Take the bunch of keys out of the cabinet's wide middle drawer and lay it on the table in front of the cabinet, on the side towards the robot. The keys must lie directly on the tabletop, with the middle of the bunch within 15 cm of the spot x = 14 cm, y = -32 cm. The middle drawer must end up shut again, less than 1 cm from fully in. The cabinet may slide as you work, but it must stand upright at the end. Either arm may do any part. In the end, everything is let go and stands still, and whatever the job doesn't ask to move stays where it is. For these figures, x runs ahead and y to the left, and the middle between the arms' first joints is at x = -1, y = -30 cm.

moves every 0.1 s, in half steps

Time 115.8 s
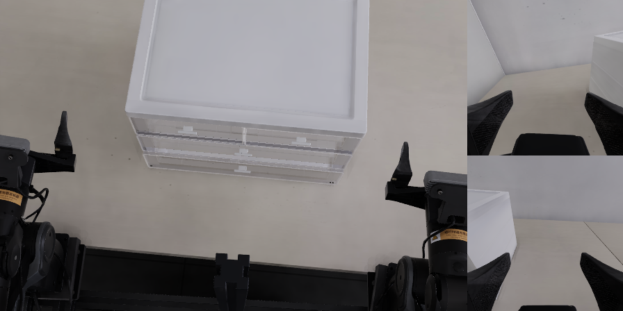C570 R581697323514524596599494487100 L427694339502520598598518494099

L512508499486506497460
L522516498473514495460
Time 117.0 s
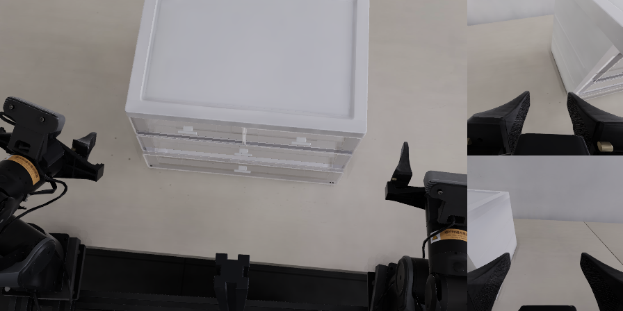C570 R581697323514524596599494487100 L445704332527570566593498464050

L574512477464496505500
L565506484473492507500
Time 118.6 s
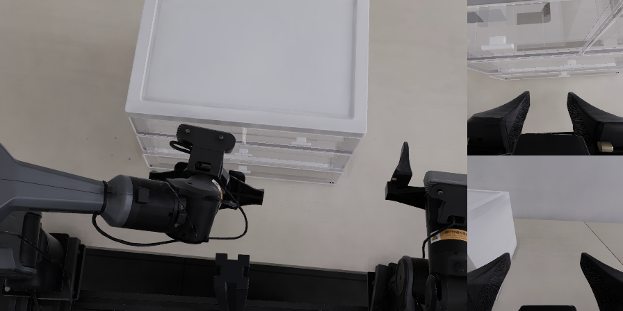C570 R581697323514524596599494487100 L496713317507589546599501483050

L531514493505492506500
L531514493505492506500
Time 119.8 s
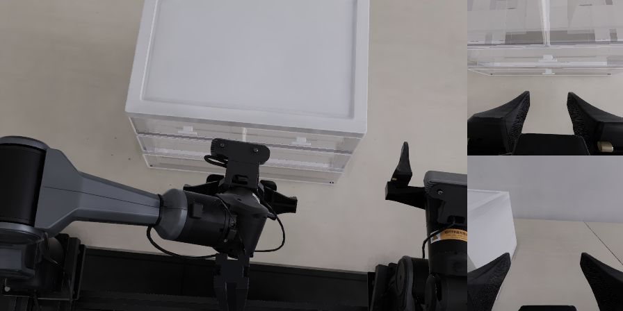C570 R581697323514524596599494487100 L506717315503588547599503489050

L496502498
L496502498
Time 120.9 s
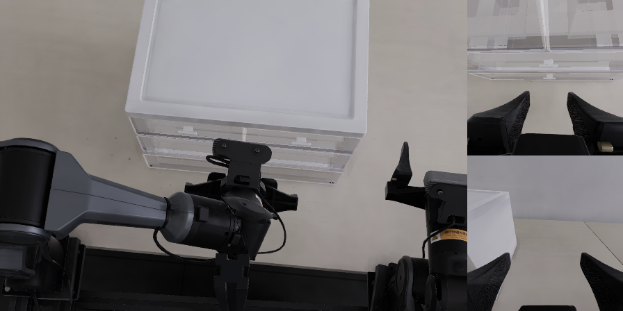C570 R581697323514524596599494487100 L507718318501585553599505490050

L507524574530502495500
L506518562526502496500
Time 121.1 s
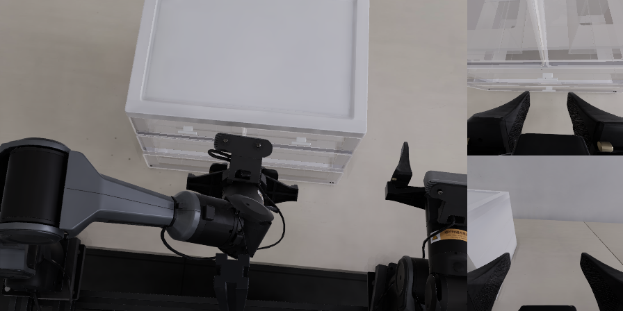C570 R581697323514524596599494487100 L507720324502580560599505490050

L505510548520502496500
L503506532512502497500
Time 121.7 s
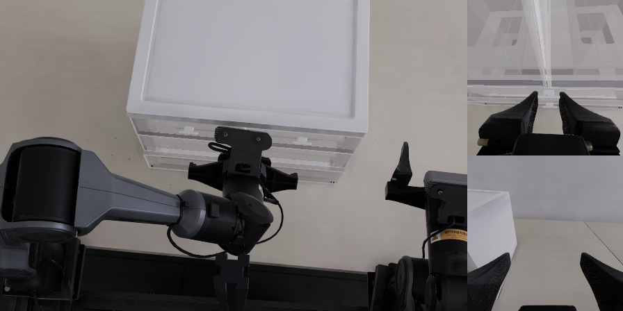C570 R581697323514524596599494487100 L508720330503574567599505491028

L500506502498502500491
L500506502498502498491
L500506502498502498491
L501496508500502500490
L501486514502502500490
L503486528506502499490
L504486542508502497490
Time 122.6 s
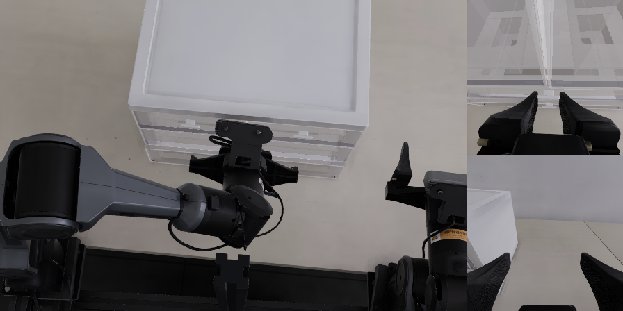C570 R581697323514524596599494487100 L508720333504573568599504490028

L507486574510502499490
L505486572508500501490
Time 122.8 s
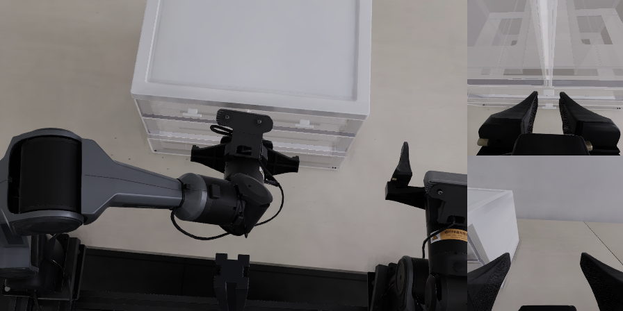C570 R581697323514524596599494487100 L509720337505573568599503490028

L501496530506500501490
L495508488
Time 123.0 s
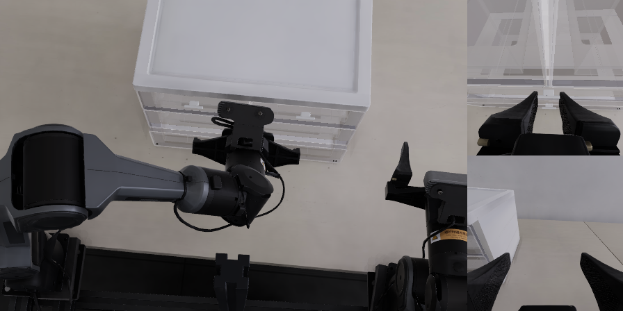C570 R581697323514524596599494487100 L509720340505572569599503490028

L489506451498500502490
L487506425490498505490
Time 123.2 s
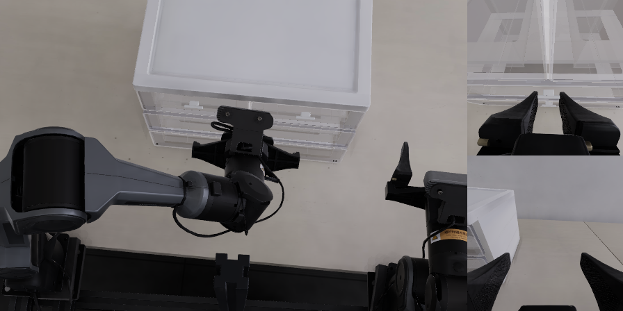C570 R581697323514524596599494487100 L509720338505572570599503490028

L486506413482498506490
L485506403471498507490
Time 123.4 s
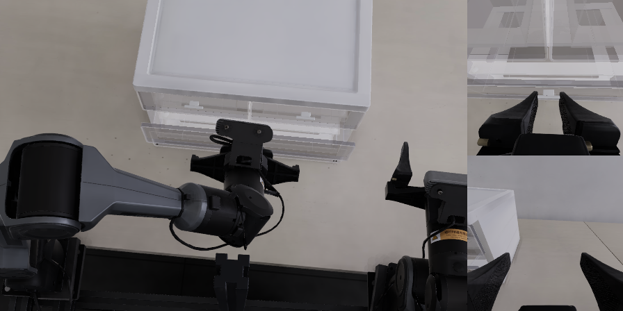C570 R581697323514524596599494487100 L508720331504574567599503490028

L482508399459500508490
L482508393452500507490
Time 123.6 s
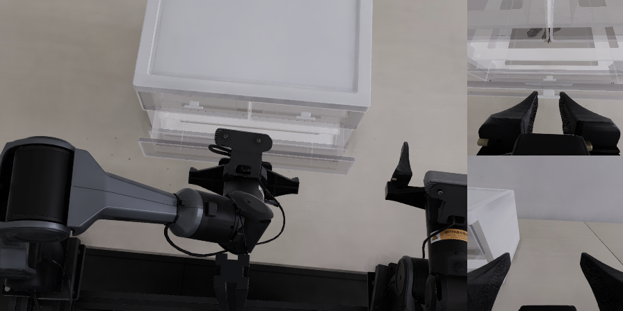C570 R581697323514524596599494487100 L508720325503580560600503491028

L484508391448500507490
L481510389449500509490
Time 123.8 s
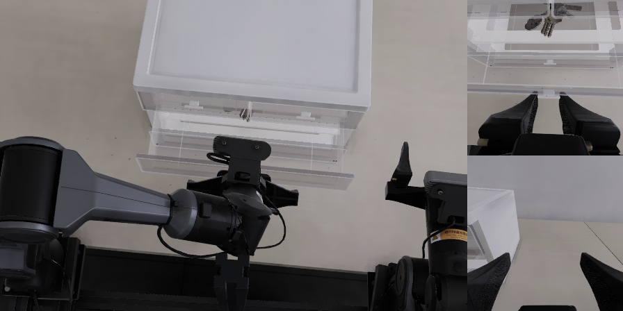C570 R581697323514524596599494487100 L507720318502587550600503491028

L481510389447500509490
L484510415461500508490
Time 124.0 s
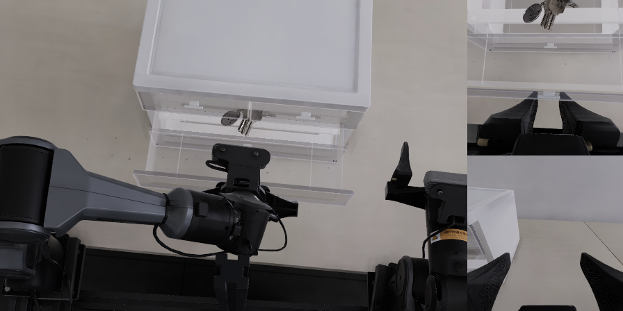C570 R581697323514524596599494487100 L507720312501591541600503491028

L484510421465500507490
L485510423467502507490
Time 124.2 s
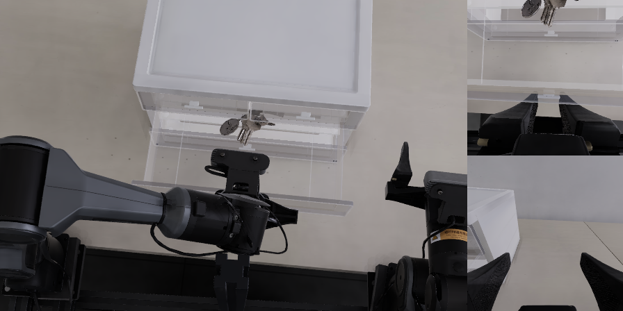C570 R581697323514524596599494487100 L506720307501595533600502491028

L484510421465502507490
L486510437473502509490
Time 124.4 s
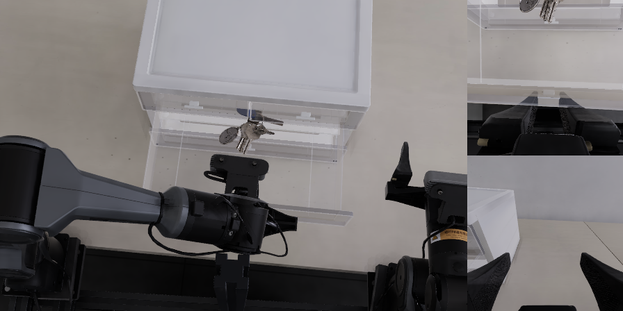C570 R581697323514524596599494487100 L506720303500597526600502491028

L487510443475502508490
L487510445477502508490
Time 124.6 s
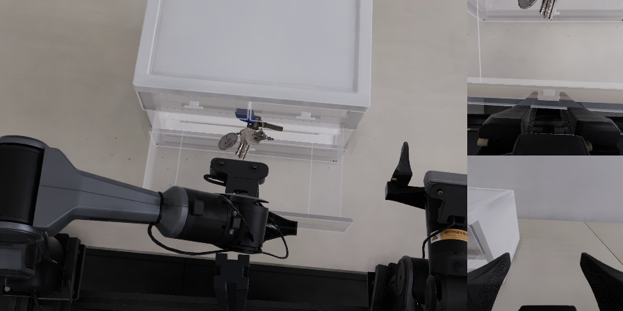C570 R581697323514524596599494487100 L505720300499598522600503491028

L487510447476502506490
L487510449478502506490
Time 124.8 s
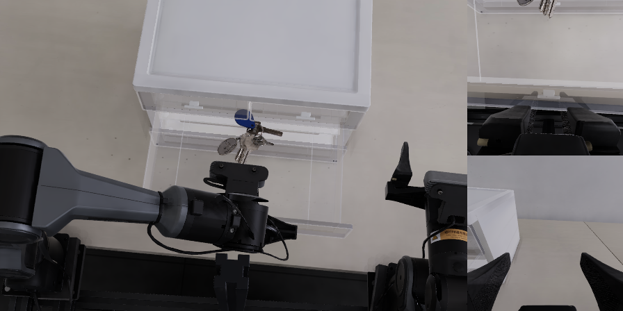C570 R581697323514524596599494487100 L505720298499598518600503491028

L487510453480502506490
L488510455482502506490
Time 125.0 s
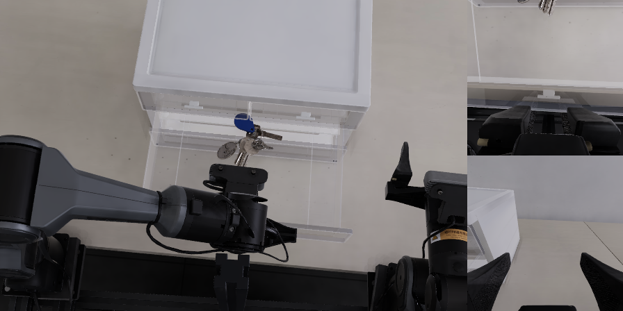C570 R581697323514524596599494487100 L505720296499599515600502491028

L488510455482502506490
L488512457483502508490
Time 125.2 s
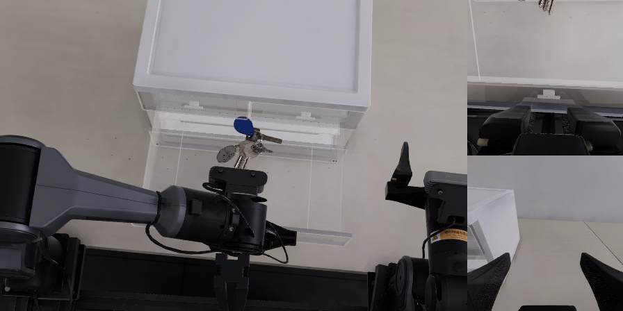C570 R581697323514524596599494487100 L505720295499599512600502491028

L488510463485502507490
L489510469489502507490
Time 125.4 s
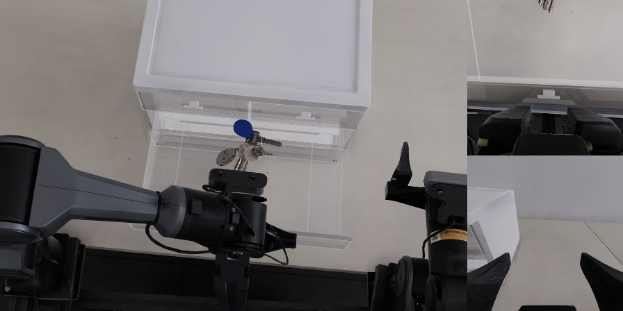C570 R581697323514524596599494487100 L505720294498599510600502491028

L489512473490502505490
L490512475490502505490
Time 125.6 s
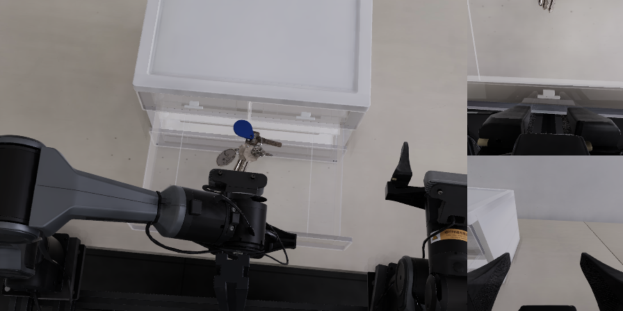C570 R581697323514524596599494487100 L505720293498599510600503491028

L490512477491502507490
L490512477491502507490
L490512477492502505490
L490512477492502505490
L489510465487502507490
L488508455483502508490
L488508455482502506490
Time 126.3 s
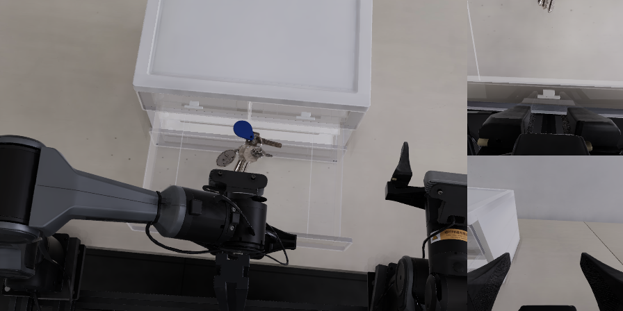C570 R581697323514524596599494487100 L505720293498600509600503491028

L488508455483502508490
L488508459485500507515
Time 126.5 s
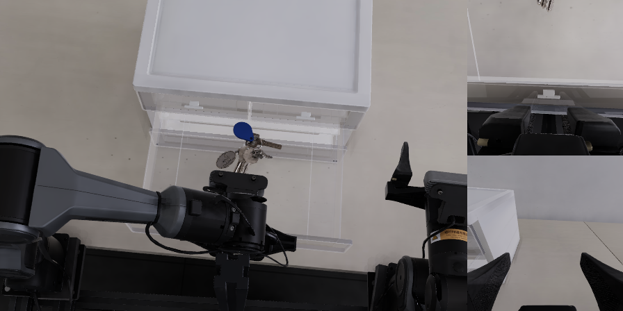C570 R581697323514524596599494487100 L505720292498600508599503490030

L488508461487500507515
L489506467488498505510
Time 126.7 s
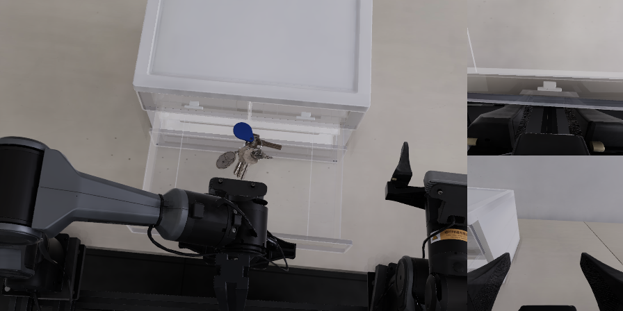C570 R581697323514524596599494487100 L504721289497600504599504491042

L490502483494500503500
L491500489
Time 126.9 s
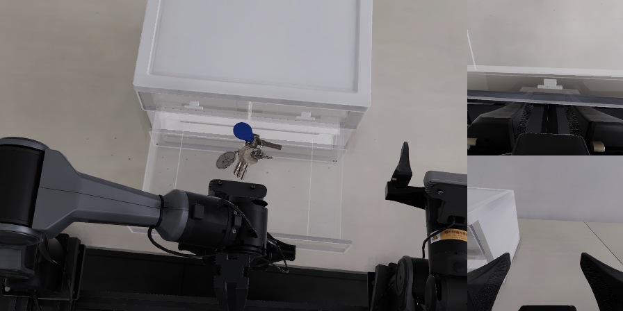C570 R581697323514524596599494487100 L504721288496600503600504491042

L493500491
L496468498500502498540
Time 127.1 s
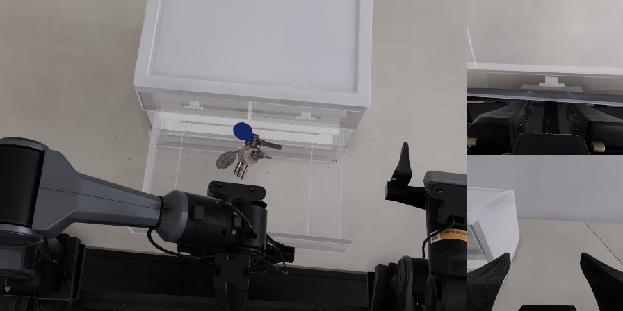C570 R581697323514524596599494487100 L503721287496600502599504491042

L498438504501502494540
L503424508501500490534
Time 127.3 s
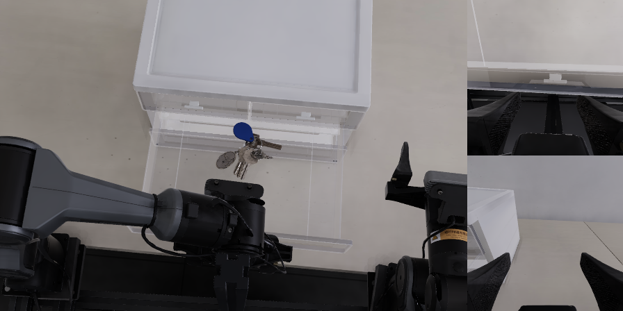C570 R581697323514524596599494487100 L502717287496600502599504491081

L503434506498498476514
L498452502495498464500
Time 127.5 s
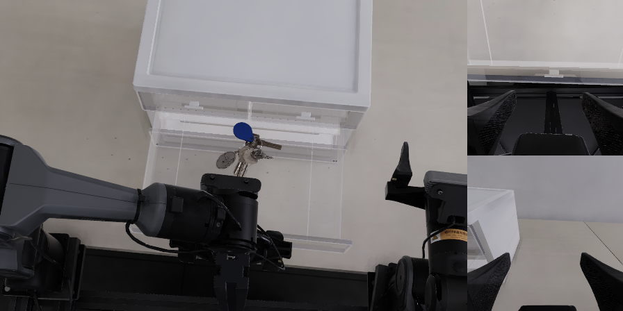C570 R581697323514524596599494487100 L502711287501600502600499490090

L499446510496498456500
L504434520497498450500
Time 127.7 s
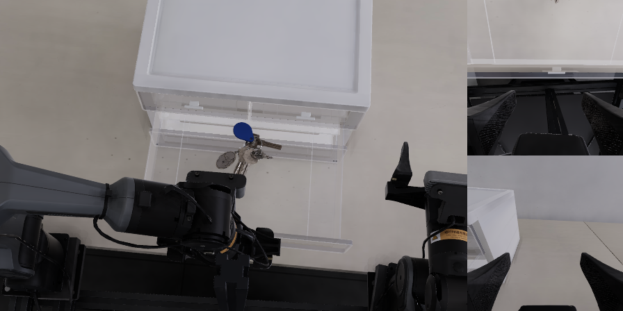C570 R581697323514524596599494487100 L500709287508600500599492490090

R487500491490492499460 L515418531504498453500
R476500484482484498460 L522412536508498457500
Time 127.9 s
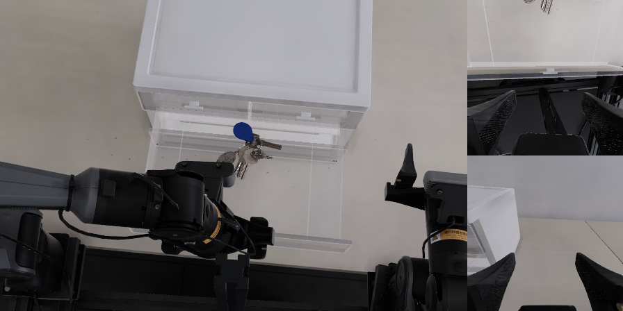C570 R580698323512527596599494489076 L501702289523597500597477491090

R472500481478482498460 L523422534511500465500
R467498471476478496460 L528422546519500466500
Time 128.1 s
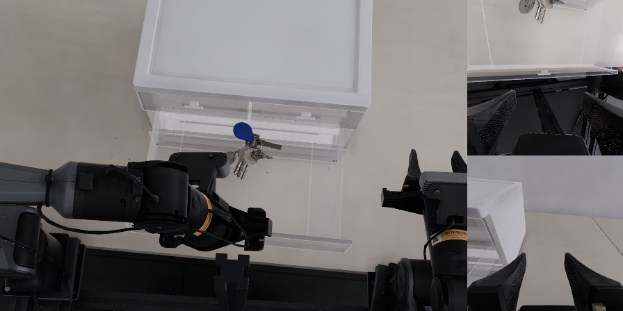C570 R577698321506533594600493496045 L501697291530595502595470491090

R465498465473476495460 L534418557527502465500
R471498469479478494472 L531432551523502472500
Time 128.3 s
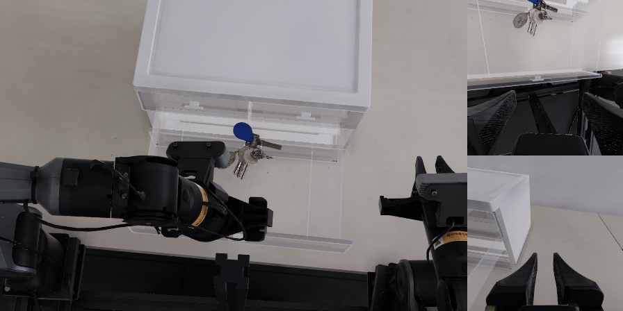C570 R575698318501540592600491502016 L503692295537593508593464488090

R464502463478474496488 L530442559530502475500
R460502456476470496500 L529448568538502478500
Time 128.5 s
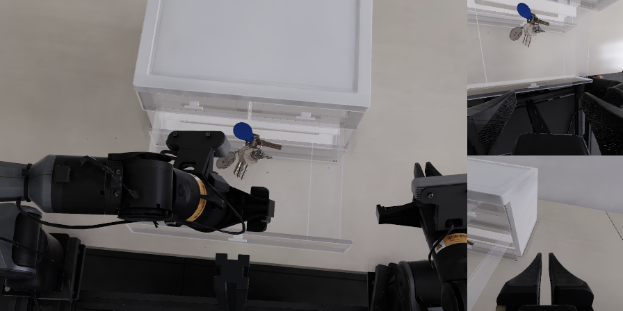C570 R572698316496546589599490510009 L504689299540590514591462485090

R453502448474464496500 L528460582545500484500
R449504445476460496500 L526468588549498487500
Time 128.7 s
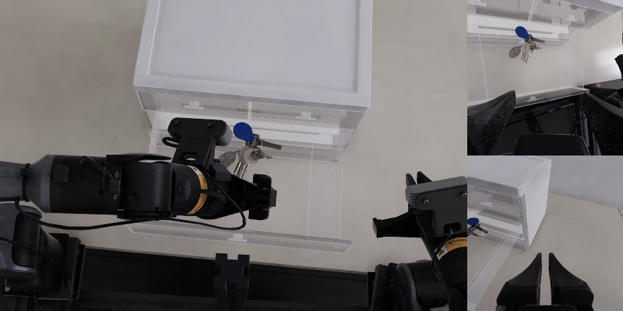C570 R568699312488553584597491520009 L506687305543587524590462479090

R449506445478456498500 L525490592548496495500
R449506445480454498500 L523512592547496504500
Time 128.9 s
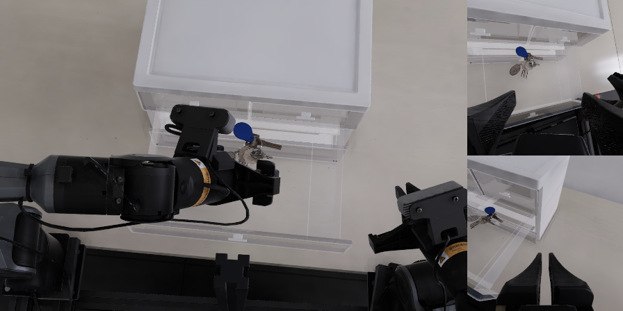C570 R564699307478559578594492533009 L507686312543583536590464475090

R466502461488468499500 L516516565531496505500
R467502465492470501500 L513530557525494510500
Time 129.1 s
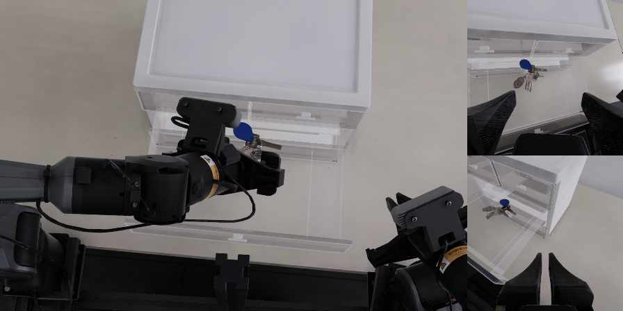C570 R561700304471562573591493542009 L508689317540581543591469474090

R462502463492466501500 L515542557526492516500
R467500469494470501500 L515540549521494514500
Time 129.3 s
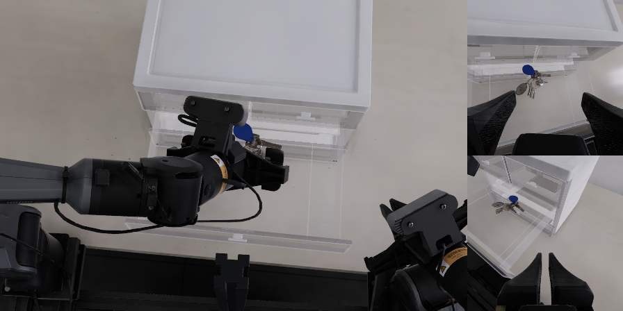C570 R558701302465564569587494549009 L509692321535580549593476474090

R467500469496468502500 L512550545520492518500
R465500469498468504500 L510556539516490519500
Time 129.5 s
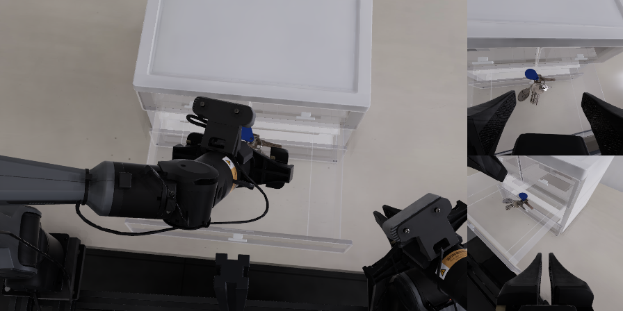C570 R557701300461565566584495555009 L509695323531580552594480474090

R467500471498468504500 L510558537514490519500
R471500475500474504500 L507552531512490517500
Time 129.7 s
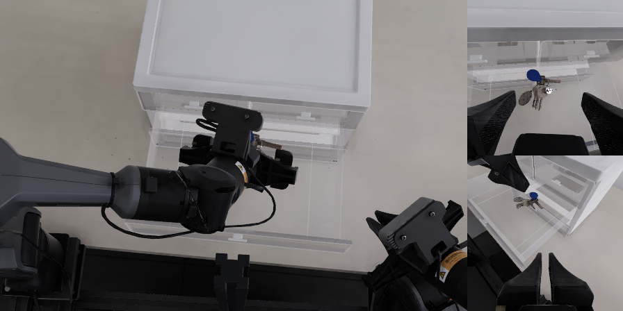C570 R554701298455565561578496562009 L510701325525580555596487475090

R476500480500478504500 L504542526509492513500
R480502482500482504500 L506532520509494509500
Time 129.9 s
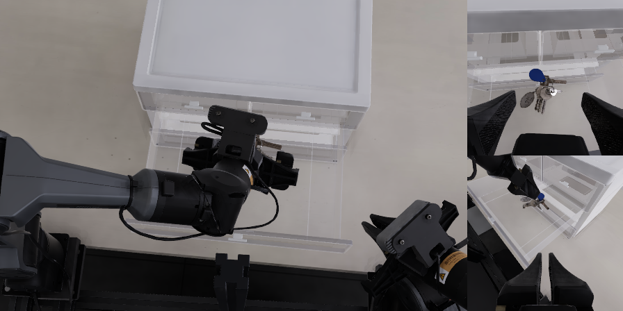C570 R552701296450564558574497567009 L510707326518580557597494478090

R483502486500484502500 L508522517509494505500
R487504487500488502500 L507516515507496505500
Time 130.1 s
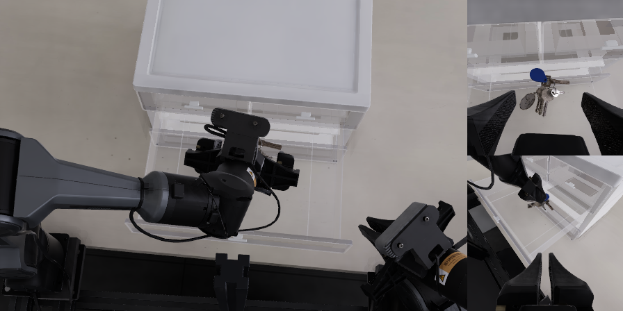C570 R551701295447564556571497570009 L510710327516580559598496479090

R489504491500490502500 L507512513506496503500
R489504491500490502500 L507510513504496504500
